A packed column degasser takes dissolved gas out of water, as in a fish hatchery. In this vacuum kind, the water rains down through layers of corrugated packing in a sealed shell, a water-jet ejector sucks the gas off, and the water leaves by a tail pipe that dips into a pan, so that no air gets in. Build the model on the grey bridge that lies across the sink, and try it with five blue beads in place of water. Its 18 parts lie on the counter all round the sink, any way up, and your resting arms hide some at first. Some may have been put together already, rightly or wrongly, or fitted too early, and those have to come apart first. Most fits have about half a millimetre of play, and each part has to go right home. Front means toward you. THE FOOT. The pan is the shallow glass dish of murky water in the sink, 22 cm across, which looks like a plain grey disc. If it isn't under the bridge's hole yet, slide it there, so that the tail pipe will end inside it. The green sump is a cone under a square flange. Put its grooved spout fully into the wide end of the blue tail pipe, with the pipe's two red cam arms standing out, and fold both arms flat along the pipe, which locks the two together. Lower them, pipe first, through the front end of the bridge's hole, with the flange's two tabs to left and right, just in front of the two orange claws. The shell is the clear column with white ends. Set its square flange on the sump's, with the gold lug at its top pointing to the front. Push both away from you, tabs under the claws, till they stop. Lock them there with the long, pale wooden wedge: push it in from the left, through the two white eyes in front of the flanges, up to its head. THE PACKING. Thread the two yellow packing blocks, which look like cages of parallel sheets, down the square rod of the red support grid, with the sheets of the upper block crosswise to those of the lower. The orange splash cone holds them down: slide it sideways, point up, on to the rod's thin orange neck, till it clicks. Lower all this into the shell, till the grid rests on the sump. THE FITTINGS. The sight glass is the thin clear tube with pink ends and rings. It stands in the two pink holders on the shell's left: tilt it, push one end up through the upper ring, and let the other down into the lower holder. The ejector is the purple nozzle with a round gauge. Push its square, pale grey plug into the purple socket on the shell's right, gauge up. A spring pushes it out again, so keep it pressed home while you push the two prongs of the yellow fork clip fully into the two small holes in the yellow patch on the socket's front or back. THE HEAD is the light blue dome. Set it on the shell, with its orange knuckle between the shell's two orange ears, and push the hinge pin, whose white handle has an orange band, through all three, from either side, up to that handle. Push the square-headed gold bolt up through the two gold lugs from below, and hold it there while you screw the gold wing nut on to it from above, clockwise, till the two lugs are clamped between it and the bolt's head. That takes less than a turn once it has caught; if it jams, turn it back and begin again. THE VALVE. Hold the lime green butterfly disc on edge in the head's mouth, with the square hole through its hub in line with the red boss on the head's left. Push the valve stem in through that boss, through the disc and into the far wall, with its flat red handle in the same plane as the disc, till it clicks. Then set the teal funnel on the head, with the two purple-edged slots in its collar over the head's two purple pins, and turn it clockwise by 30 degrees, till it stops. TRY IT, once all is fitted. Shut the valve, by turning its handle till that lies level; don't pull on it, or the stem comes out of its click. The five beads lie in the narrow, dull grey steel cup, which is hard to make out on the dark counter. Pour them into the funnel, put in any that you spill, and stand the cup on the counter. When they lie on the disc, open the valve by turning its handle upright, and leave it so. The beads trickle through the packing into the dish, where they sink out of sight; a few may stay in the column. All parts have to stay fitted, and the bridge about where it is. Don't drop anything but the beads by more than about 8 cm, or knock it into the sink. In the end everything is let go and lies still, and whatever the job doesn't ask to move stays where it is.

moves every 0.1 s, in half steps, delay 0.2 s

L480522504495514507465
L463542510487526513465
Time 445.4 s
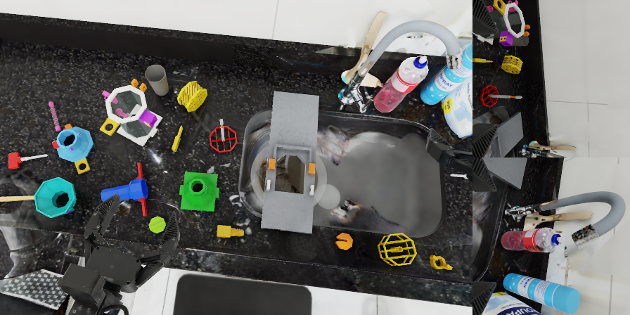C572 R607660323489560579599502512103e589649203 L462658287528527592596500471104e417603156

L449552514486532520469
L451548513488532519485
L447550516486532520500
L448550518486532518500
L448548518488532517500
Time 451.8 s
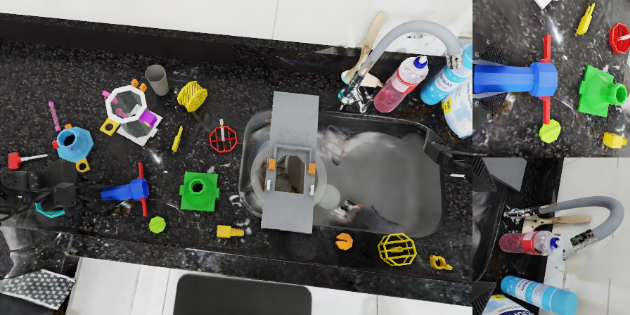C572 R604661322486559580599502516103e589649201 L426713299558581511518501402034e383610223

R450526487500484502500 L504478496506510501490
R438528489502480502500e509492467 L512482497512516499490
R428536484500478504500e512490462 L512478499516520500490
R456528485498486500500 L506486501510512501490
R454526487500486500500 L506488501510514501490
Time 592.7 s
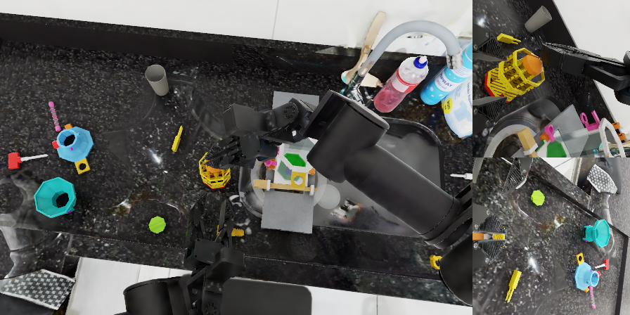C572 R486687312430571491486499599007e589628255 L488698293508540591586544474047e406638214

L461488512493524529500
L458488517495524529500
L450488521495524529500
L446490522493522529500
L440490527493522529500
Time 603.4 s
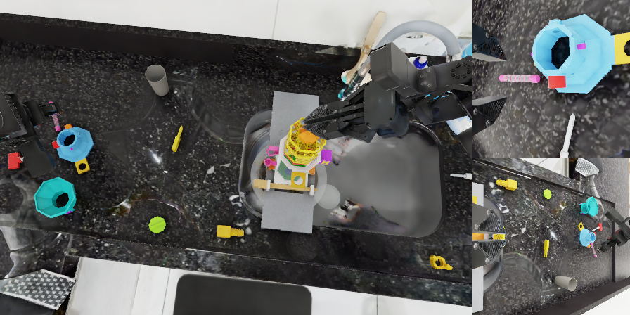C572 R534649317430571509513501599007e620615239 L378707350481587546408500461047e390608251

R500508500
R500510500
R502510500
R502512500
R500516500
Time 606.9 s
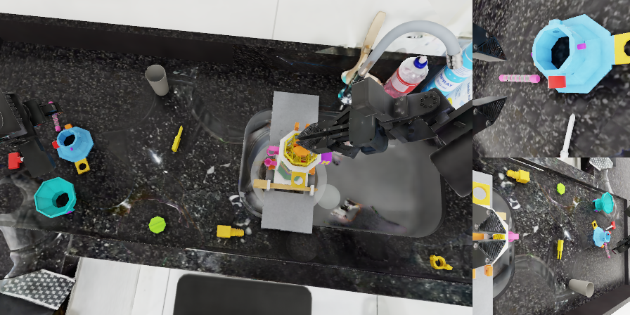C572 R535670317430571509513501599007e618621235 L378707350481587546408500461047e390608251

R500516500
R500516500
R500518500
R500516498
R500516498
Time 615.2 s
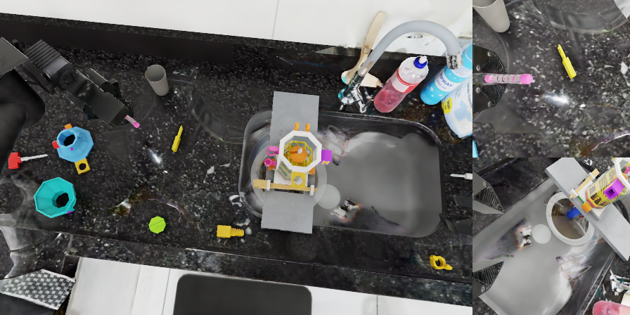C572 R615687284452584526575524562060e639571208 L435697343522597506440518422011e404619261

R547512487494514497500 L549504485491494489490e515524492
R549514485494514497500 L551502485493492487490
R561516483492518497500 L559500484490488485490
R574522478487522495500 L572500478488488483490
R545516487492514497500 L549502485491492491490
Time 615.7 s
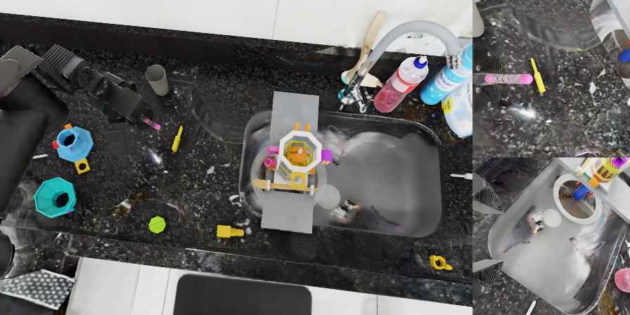C572 R627690281457586527582526550060e639571208 L447696340531595501448518417011e407623259

R545514487494514499500 L547502485493492491490
R558518482492520499500 L559502484491490487490
R572522476489524495500 L574502478488488483490
R543514487494514497500 L547502485491492489490
R545514489494514499500 L546502483493492489490
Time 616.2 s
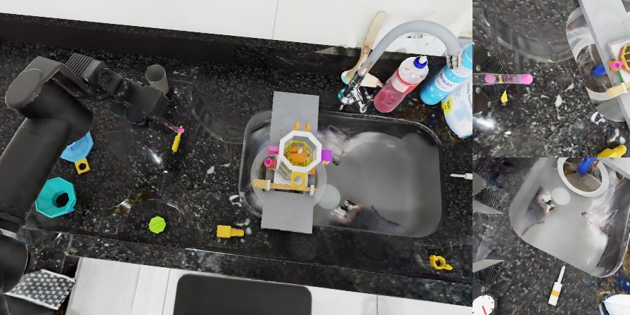C572 R644694277464590526591527532060e639575206 L464697335543590496458516410011e410628257

R558518482492518499500 L556502482491488487490
R570522480490524497500 L574504476488488483490
R543514489494514497500 L549504485491494489490
R542510498498516498500 L547506485493494489490
R559514490494520497500 L556508482491490487490
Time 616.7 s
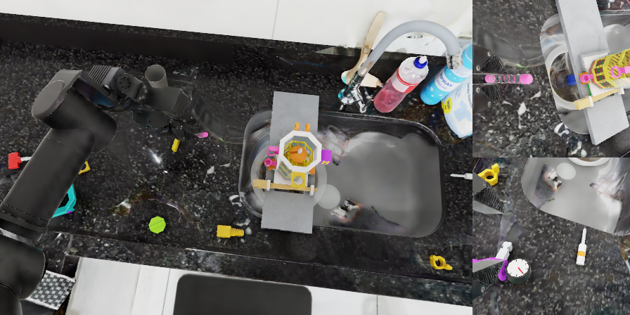C572 R658698272470593523595526516060e639583204 L478697331552585493467512406011e415633255

R569520485492524497500 L572508474488488485490
R538508502498514500500 L546506483491492491490
R511500511502506500500 L546508483493492489490
R500502504 L556512480491490487490
L571516470488490485490
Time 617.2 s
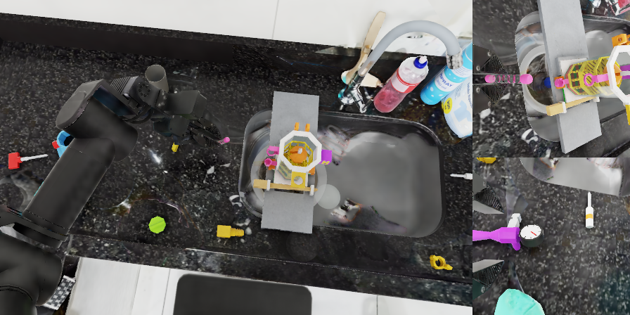C572 R670700270476594522597525502060e638593204 L490698327561579491475508403011e420637253

R502502496 L546510481493494491490
L542510479493494491490
L546512481491490491490
L552514476491492489490
L544510481493494491490
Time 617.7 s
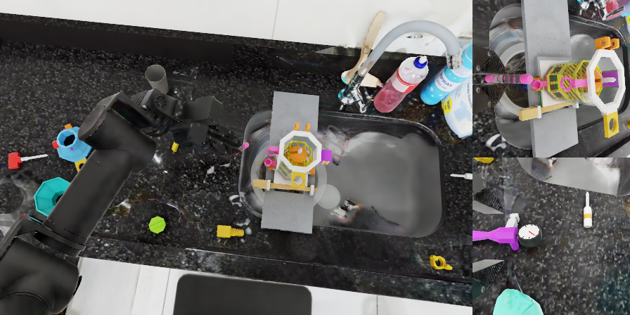C572 R670700270476594523597524502060e638593204 L503701323568573491483504402011e425641250

L527508487493496495490
L521506492496498496490
L519506494
L521504494
L518502496498498498490
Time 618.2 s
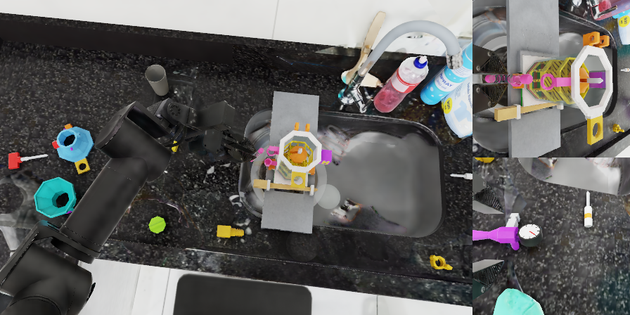C572 R670701270476594522597524502060e638593204 L512703320572569490486500401011e430644249

L516500496
L514502497
L516502496
L512504497
L506502497
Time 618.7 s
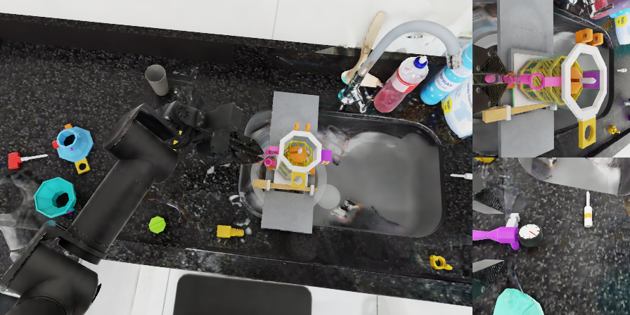C572 R670701270476594522597524502060e638593204 L516703319573568490487500401011e432645248

hold
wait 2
L498500498500498498490
L496500496
L496500496
L498498498
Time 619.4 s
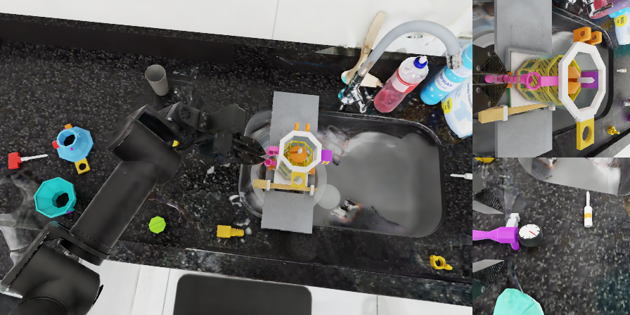C572 R670701270476594522597524502060e638593204 L517703319573567491488500401011e432645248

L498496500
L498494500
L498494500
L498492500
L500492500
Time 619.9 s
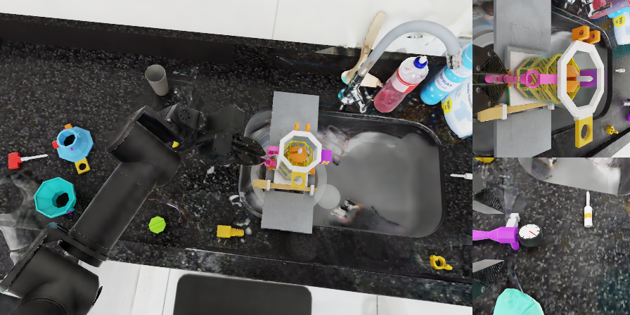C572 R670701270476594522597524502060e638593204 L517703318574567491488500401011e432645248

L500494500
L498494500
L498492500
L500490500
L500488500
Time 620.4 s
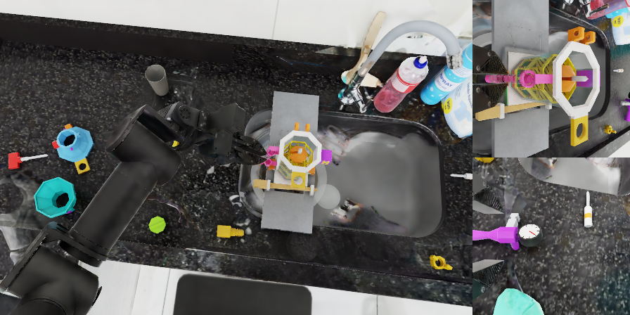C572 R670701270476594522597524502060e638593204 L517701318574567491488500401011e432645247

L500486502
L502484502
L504486500
L502488500
L502492500
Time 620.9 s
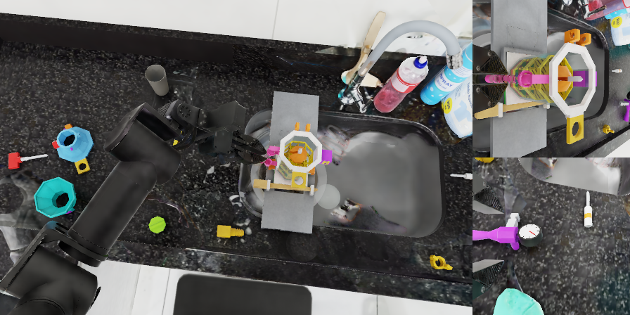C572 R670701270476594522597524502060e638593204 L517699318573567491488499401011e431645247

hold
hold
hold
L502500500499500492490
L504502500498500482490
L506506499496498480490
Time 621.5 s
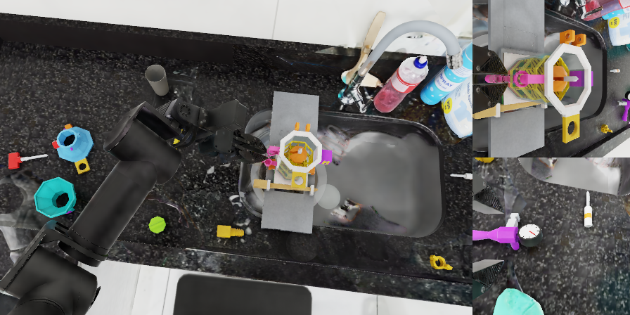C572 R670701270476594522597524502060e638593204 L518697318574566491488500401011e431645247

L504508500496498480490
L506504499496498480490
L506506499496498480490
L504504500499500488490
L500504500
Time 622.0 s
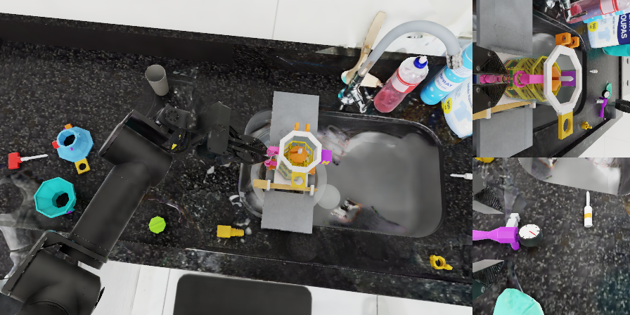C572 R670701270476594522597524502060e638593204 L519698318585552490488500401011e433646246

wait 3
L500496502
L500500502
L500504502
L500508502
L500508500
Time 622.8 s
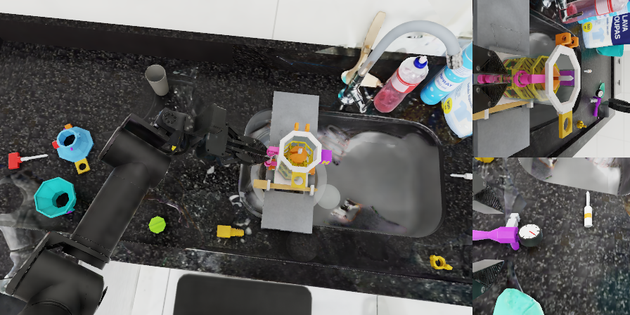C572 R670701270476594523597524502060e638593204 L519698318586549489488500401011e434646247

L500508500
L500510500
L502508500
L502504500
Le492496501
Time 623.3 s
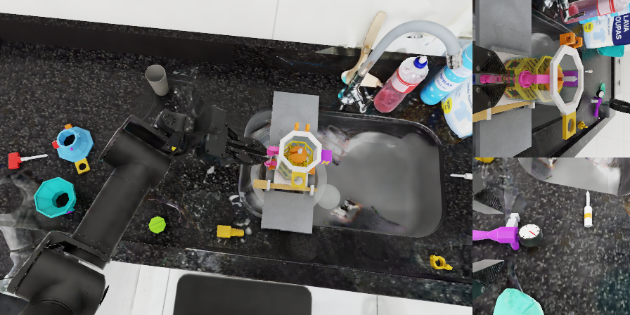C572 R670701270476594523597524502060e638593204 L519700318587549489488500401011e434646247

hold
hold
hold
hold
R492516505500498502480 L500500500500498502514
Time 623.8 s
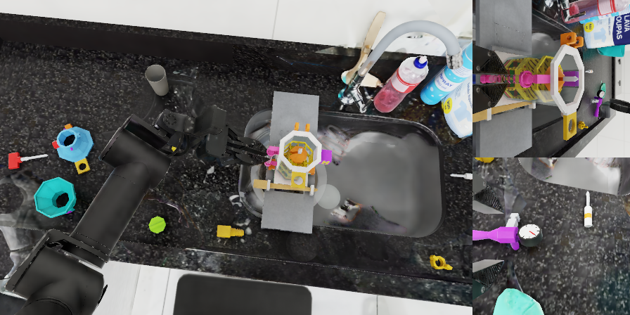C572 R670701270476594523597524502060e638594204 L519700318586549489488500401011e434646248

R487532507500498504480 L500500500500498502510
R481536510501500506484 L486494500500500500507
R487528511500500502494 L472492501
R491520511 L466488506
R493512507 L478490504
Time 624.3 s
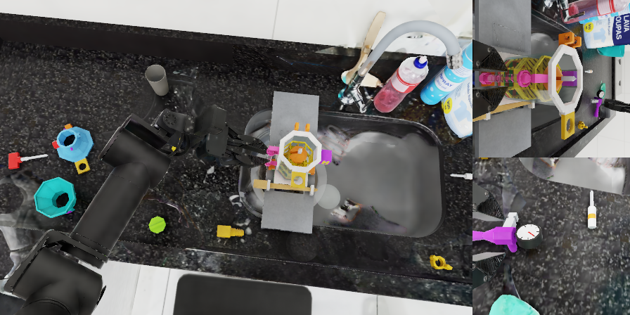C572 R668705270474594522597526503041e636599205 L519699318586549489488500401019e433646247

R496510502 L482494502
R498512502 L484494500
R494514503 L480492502
R492512505 L482492502
R494510505 L482494504
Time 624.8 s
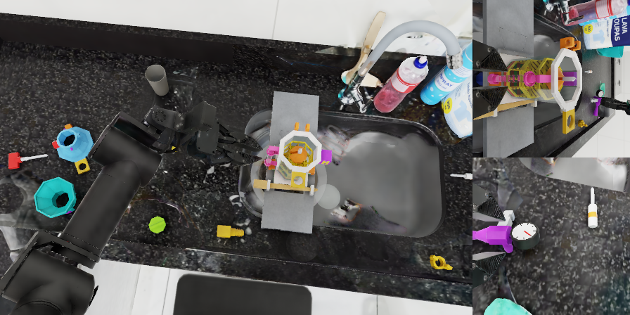C572 R667709271474594522597525503040e635602206 L514697319586549489488500401019e430645247

R496510504 L482494502
R498508504 L486494501
R496504504 L490498501
R496502502 L494500501
L496500500
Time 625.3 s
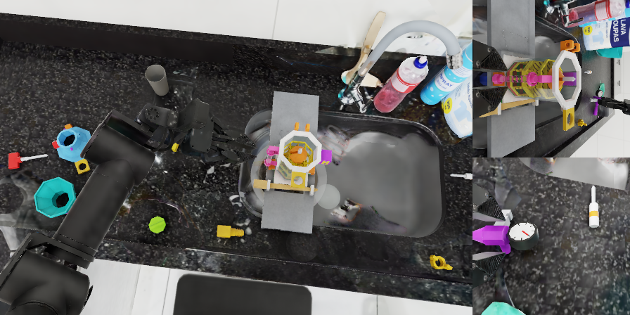C572 R667711272474594522597526503040e635604207 L511695319586549490488500401019e428645246

L496500500
L496500500
hold
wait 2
R500500500500500500471
R500500500500500500471
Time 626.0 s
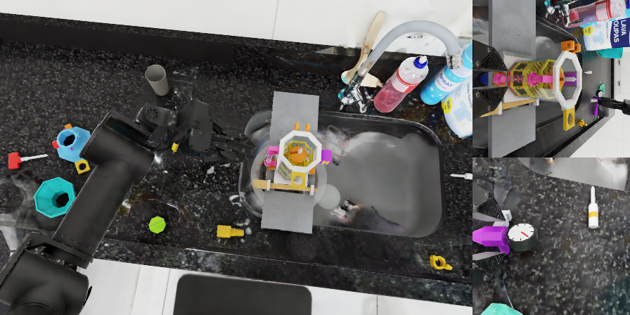C572 R666711272474594522597526503040e635604207 L511695319586550490488500401019e428644246

R500500500500500500478
R500500500500500500486
R500500500500500500486
R500500500500500500486
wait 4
R498474502
R494446503502500502490
R477448513514496500490
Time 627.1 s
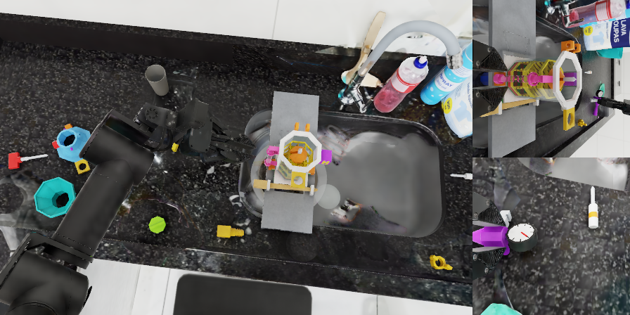C572 R666711272474594522597526503026e635604207 L511695319586550490488500401019e428644246

R454472517522492502490
R446494502516492502490
R447498498514492502490
R440496506519490504490
R444504500514490502490
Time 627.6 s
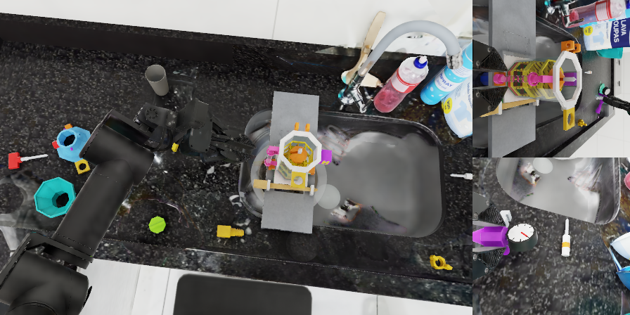C572 R656701279470588537595528510026e638589202 L511695319586550490488500401019e428644246

R443508494514492502490e500470520
R437498511521492504490
R441494512519492504490
R439494517521492504490
R437488527525492503490
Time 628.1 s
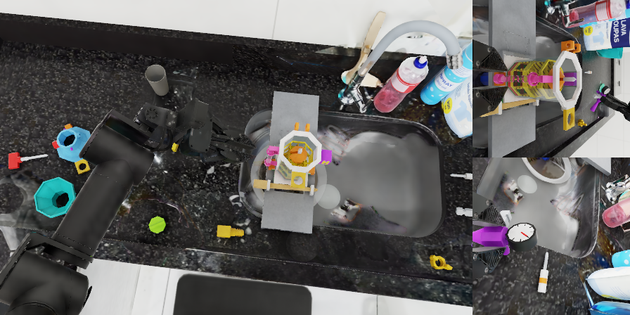C572 R642699284465579550594528521026e639579207 L511695319586550490488500401019e428644246

R440490523523494506490
R440490525523494506490
R437488529525494505490
R441484532525494505490
R443484532525494505490
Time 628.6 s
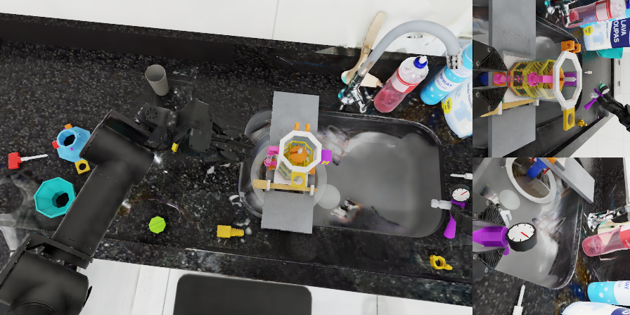C572 R626698289459566563591525533026e639586201 L511695319586550490488500401019e428644246

R439482535527494505490
R445484532525496505490
R443484534525496505490
R439484535527494505490
R445484530525496505490
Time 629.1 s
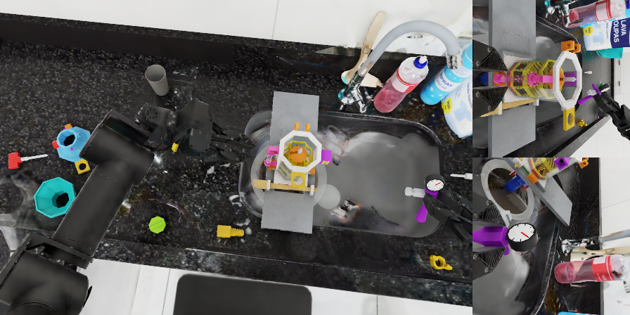C572 R610695295452550572587521544026e635600193 L511695319586550490488500401019e428644246

R445486530525496505490
R439486533527494505490
R443486530523494506490
R445486532525494505490
R439484533527494505490
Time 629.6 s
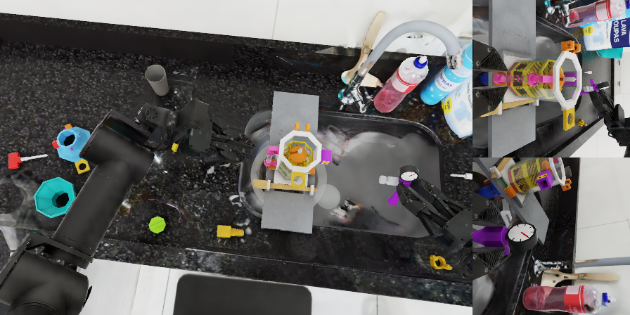C572 R596692301447533578584515552026e628615190 L511695319586550490488500401019e428644246

R443488530523496506490
R449486530523494506490
R451488527523494504490
R454490525521496504490
R464490522517498504490
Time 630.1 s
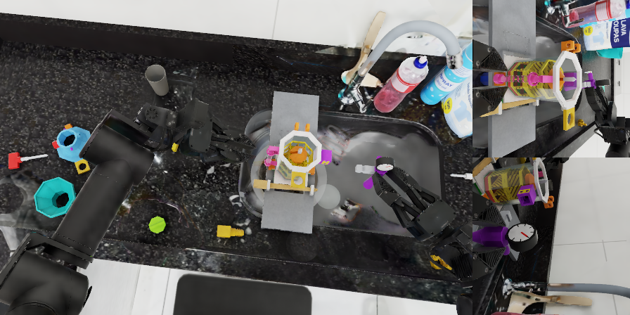C572 R582689307441514579581507559026e617630193 L511695319586550490488500401019e428644246

R472494517510498503490
R475496513
R481496508504498500490
R483496506e484512500
R485496506504500500490e484512500
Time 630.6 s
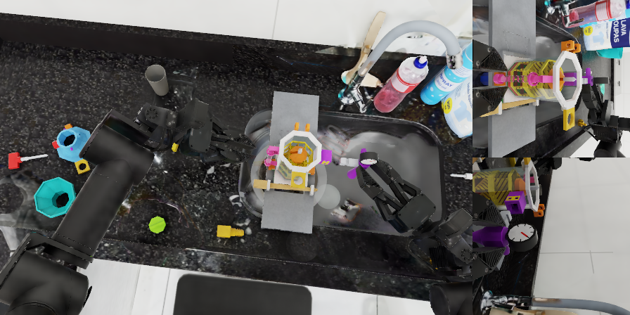C572 R573688311439503579579502561026e609638197 L511695319586550490488500401019e428644246

R489496507
R487500505502500500490
R487498505504498502490
R492498505
R498498504
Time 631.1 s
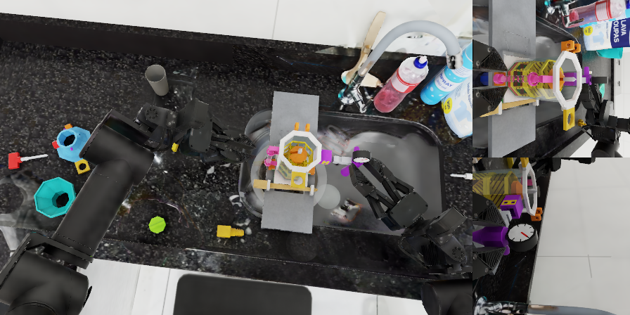C572 R569688312438501579579501562026e606640198 L511695319586550490488500401019e428644246

hold
hold
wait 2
L486504501511510507526
L474506503520518514526
L467506508524522518520
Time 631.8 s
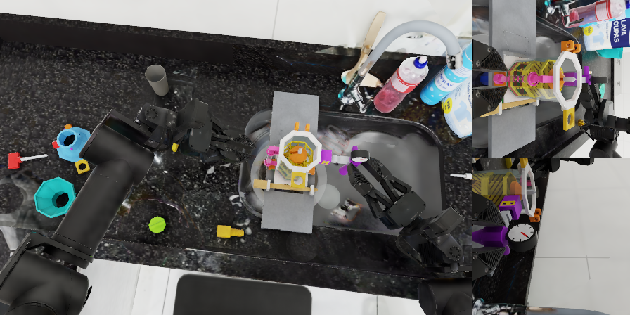C572 R568688312438500579579500562026e605641198 L511695319586550489487501401022e428644247

L469506507526524517507
L468506505526522517500
L468506505526522517500
L468506505526524519500
L468506505524524520500
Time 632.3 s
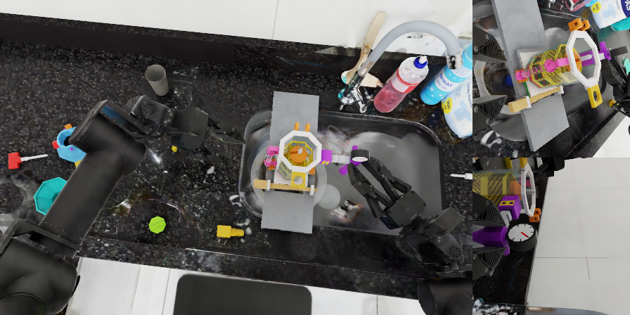C572 R568687312438500579579500562026e605641199 L503697319575564486467518407044e424641251

L468504505526524517500
L467504508526522517500
L467504508526522517500
L468504505526524517500
L468504505526524517500
